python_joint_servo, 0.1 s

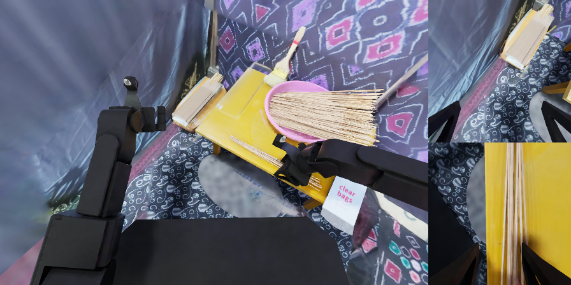R joints -26 50 66 -103 -46 6 47, 435 -181 269, 21 36 -91, 83 -56 -3, 48. L joints 9 -11 -7 100 9 8 -65, 579 225 342, 66 0 -75, -1 -100 0, 99. Torso joints 300. Base. Camera 218 26 805, 50 -1 -86, -2 -100 0
right.servo_j([-0.450, 0.881, 1.144, -1.791, -0.805, 0.098, 0.819])
right.gripper.move(0.048)
left.servo_j([0.149, -0.183, -0.125, 1.742, 0.161, 0.146, -1.140])
left.gripper.move(0.099)
torso.move(0.300)
base.move(0.000, 0.000, 0.000)

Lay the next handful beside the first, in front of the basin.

right.servo_j([-0.507, 0.922, 1.121, -1.840, -0.875, 0.119, 0.915])
right.gripper.move(0.046)
left.gripper.move(0.100)
